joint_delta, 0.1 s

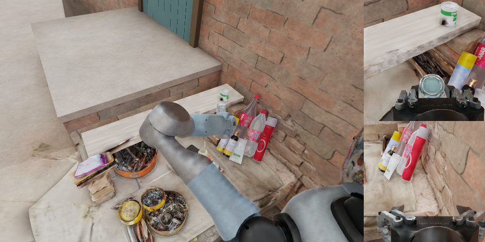R joints -110 78 72 136 17 -33 -39, 303 -334 232, 79 21 -58, 26 -97 0, 104. L joints 124 54 -76 -100 -136 4 -37, 652 140 289, 68 -11 -72, -15 -99 1, 49. Camera -143 393 1099, 72 -7 -69, -8 -100 1

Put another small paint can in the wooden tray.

L526475524396518393430488
